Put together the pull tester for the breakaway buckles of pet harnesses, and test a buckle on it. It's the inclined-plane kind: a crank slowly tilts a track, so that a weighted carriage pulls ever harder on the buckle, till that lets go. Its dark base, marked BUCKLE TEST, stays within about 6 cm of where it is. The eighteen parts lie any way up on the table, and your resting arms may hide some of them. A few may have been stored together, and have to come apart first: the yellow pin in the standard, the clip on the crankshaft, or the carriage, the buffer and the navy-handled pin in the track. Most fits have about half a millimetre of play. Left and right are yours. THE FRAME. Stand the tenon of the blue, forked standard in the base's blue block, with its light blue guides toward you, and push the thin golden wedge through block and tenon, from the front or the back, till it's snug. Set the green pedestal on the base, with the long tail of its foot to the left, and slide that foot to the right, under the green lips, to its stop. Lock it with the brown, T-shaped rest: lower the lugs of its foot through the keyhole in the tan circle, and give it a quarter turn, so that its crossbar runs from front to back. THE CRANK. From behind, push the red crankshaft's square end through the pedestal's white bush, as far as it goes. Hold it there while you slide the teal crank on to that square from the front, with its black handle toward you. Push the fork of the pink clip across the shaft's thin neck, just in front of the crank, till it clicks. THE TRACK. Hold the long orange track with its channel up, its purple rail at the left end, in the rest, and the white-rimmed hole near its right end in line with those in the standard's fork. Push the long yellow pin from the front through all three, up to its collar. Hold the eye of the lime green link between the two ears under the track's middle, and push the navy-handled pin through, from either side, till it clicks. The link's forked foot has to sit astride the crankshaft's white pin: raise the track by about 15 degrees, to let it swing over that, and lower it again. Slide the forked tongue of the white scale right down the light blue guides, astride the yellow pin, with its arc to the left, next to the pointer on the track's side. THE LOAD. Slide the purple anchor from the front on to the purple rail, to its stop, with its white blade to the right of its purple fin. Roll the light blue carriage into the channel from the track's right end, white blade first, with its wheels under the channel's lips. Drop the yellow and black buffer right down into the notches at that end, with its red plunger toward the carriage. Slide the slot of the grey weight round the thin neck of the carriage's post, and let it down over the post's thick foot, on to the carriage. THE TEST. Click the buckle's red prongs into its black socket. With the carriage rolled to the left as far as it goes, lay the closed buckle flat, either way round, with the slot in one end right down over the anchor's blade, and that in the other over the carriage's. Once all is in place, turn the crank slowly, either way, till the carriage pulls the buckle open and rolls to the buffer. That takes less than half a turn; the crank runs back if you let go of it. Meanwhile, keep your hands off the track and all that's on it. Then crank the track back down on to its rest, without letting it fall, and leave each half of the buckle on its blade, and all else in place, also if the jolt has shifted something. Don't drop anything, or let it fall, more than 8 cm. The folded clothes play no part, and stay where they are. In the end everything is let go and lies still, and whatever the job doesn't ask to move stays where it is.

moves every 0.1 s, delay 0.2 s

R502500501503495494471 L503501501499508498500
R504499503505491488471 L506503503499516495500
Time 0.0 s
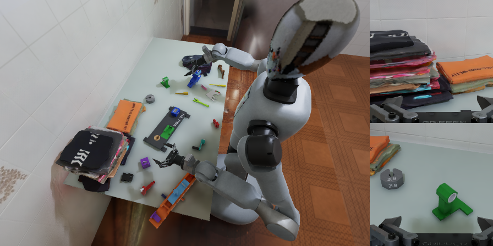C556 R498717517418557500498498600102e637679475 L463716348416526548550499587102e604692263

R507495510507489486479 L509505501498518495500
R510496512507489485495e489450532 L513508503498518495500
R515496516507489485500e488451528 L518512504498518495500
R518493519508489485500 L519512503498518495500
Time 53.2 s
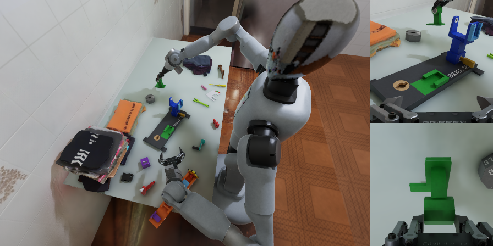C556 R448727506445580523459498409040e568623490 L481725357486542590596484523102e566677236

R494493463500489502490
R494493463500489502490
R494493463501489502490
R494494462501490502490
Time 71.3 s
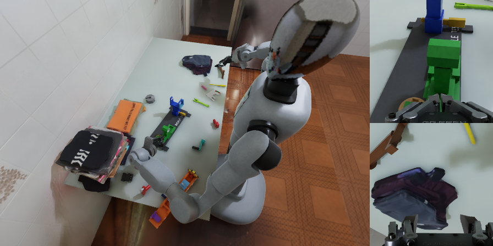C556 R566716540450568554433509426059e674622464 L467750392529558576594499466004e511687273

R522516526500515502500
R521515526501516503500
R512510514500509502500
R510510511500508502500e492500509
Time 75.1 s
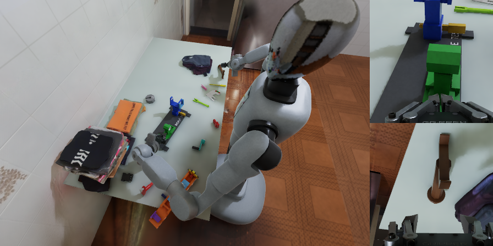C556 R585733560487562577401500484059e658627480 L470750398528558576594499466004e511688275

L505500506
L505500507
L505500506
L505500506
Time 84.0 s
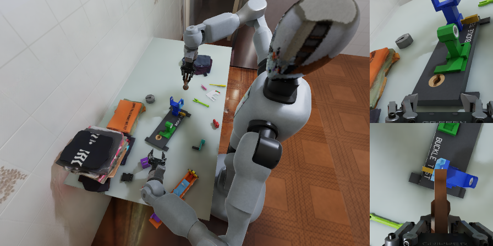C556 R503691454487599498402488518022e592604494 L462735360492545589590542487061e534668237

R473499473497501502490e472490490
R472499472496501502490e472489488
R473499476497502501490
R473501476497502501490
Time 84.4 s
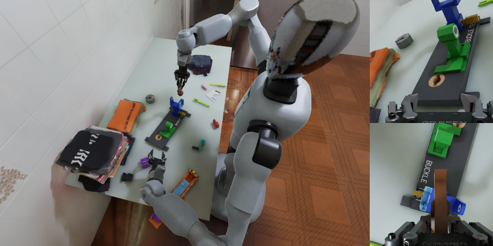C556 R493692443486599492403488521022e581602491 L462735360492545589590542487061e534668237

R473502473496502502490
R473502473496502502490
R474503472496502502490e475496486
R474504472496502502490e475494485
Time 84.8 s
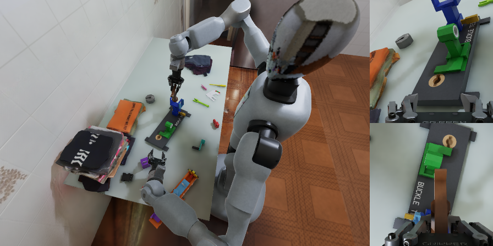C556 R485694432486598487404490525022e570602487 L462735360492545589590542487061e534668237

R475505476497502501490
R474507475496503501490
R475508473495503502490
R476509473495503502490e478500485
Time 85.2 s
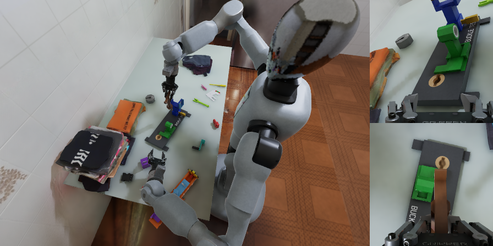C556 R476697420485597480405491529022e561602482 L462735360492545589590542487061e534668237

R476510473495503502490e478497483
R476512477496503502490
R478513476495503501490
R480516474494503501490e481509487
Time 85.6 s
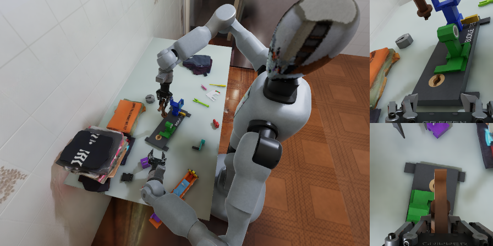C556 R468702409483595473406493534022e552605476 L462735360492545589590542487061e534668237

R479517474494504502490e482507486
R482522480495504502490
R485524481494504501490
R490513488496503501490
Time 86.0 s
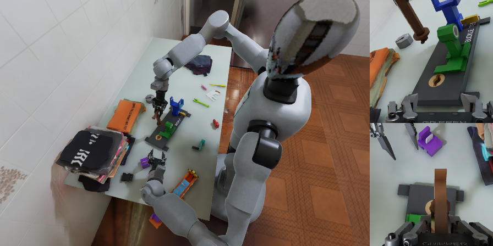C556 R461710399480592466408495540022e545610472 L462735360492545589590542487061e534668237

R492512491496503502490e494500494
R492514492495503502490e495499495
R496518496497503501490
R495509498498502501490
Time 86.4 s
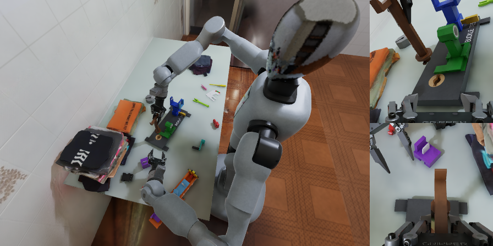C556 R459718393478589460411498545022e542615471 L462735360492545589590542487061e534668237

R497506498498501501490
R495506500e497495496
R497508500e496494494
R496505502
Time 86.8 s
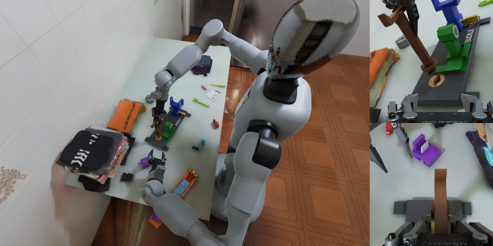C556 R458724392477587457412500547022e541618470 L462735360492545589590542487061e534668237

R495502501
R495503500499501502490
R496505499
R497504500e497497496
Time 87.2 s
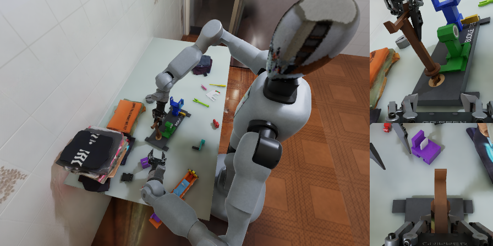C556 R458727393477587457412500547022e540618469 L462735360492545589590542487061e534668237

R497501499e496494495
R495497501
R495495501
R495495501
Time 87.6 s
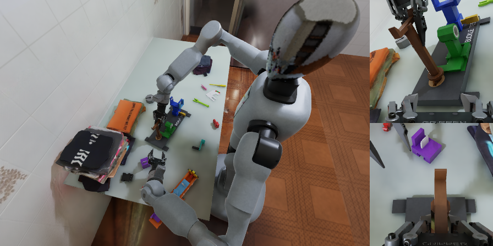C556 R459730392476587456412500548022e540618469 L462735360492545589590542487061e534668237

R495496501
R495496500
R496496500
R498497500
R499498500
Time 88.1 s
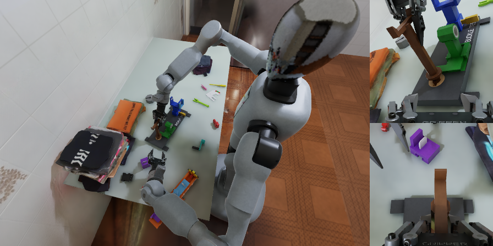C556 R458730393476587456412500548022e540618468 L462735360492545589590542487061e534668237

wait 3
R500501498
R500502497
R501503497
R501503498
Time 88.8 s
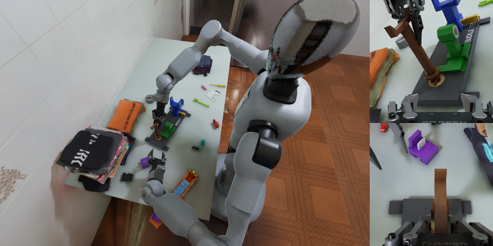C556 R457729393475587457412499548022e540617468 L462735360492545589590542487061e534668237

R501504499
R501505499
R501505500e497499496
R501505500e497498496
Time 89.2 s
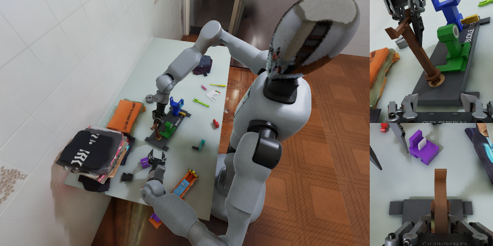C556 R458730392475587457412499548022e539618468 L462735360492545589590542487061e534668237

R500505501
R500506501
R500506501
R500507501
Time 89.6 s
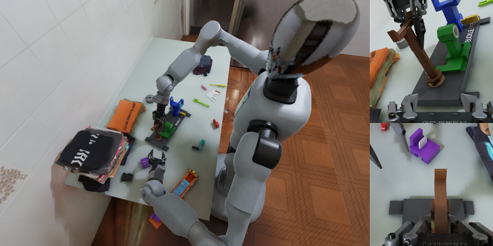C556 R458731392475587457412499548022e539618467 L462735360492545589590542487061e534668237

R500506500
R500505501
R500505501
R500505501
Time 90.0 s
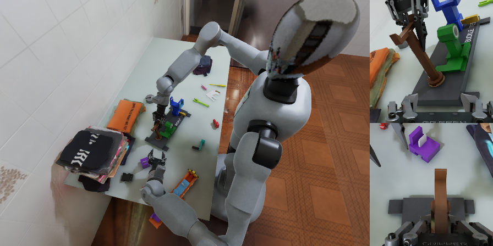C556 R458733392475587456412499548022e538619467 L462735360492545589590542487061e534668237

R500505501
R500504501
R500504501
R500500500
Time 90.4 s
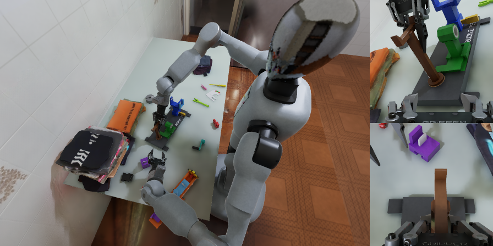C556 R458734392475587456412499548022e538619467 L462735360492545589590542487061e534668237

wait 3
R500500500500508500490
R500500501500516500490
R501500500499519500490
R501500500499519500490
R501500500500519500490
R501500500500519500490e500498500
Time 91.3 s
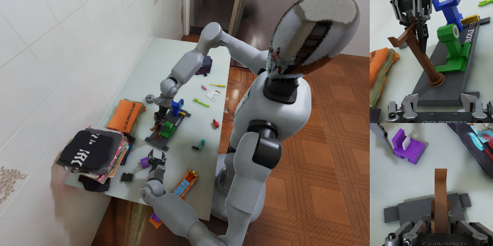C556 R458734392467587463425500566022e540621470 L462735360492545589590542487061e534668237

R501500499500518501490e497495497
R501500500501517501490
R501500500500518500490
R500501499499519500490
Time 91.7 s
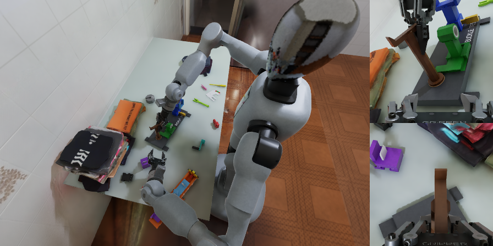C556 R458734392457587474447499585022e541622470 L462735360492545589590542487061e534668237

R500501499500519500490
R500500499500519500490e493509493
R500500499500519500490
R500500499500519500490
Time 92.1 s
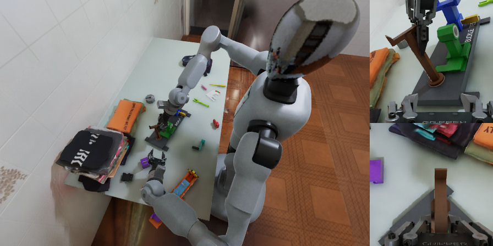C556 R458734392452587487473500596022e539626469 L462735360492545589590542487061e534668237

R500501499500518500490
R500500499500519501490e494523492
R500500499500519500490e494526491
R500501499499519500490
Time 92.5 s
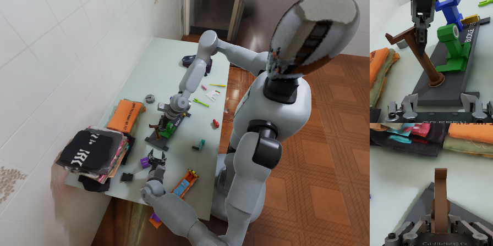C556 R458734392450587501500499600022e536630465 L462735360492545589590542487061e534668237

R499500499499520500490
R499500499499520500490
R499500499500519500490
R499500499500519500490
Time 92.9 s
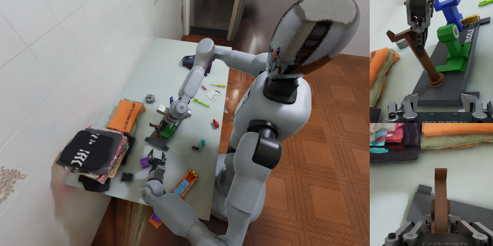C556 R458734393452587515528500596022e532638459 L462735360492545589590542487061e534668237

R499500499500511500490
R499500500499503500490
hold
hold
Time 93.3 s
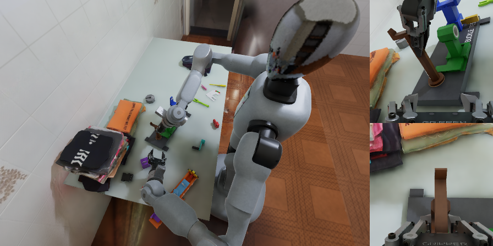C556 R458734392456586524547499588022e529641453 L462735360492545589590542487061e534668237

hold
hold
R499500499500500500520
R499500499500500500520
R499500500500500500518
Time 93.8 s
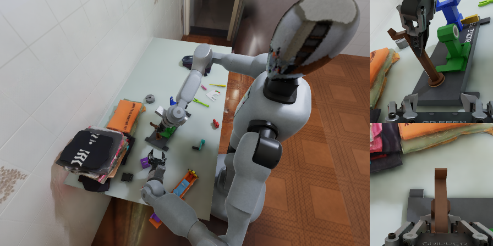C556 R458734393456587524547500588022e529641454 L462735360492545589590542487061e534668237

R500501500500500500506
hold
hold
hold
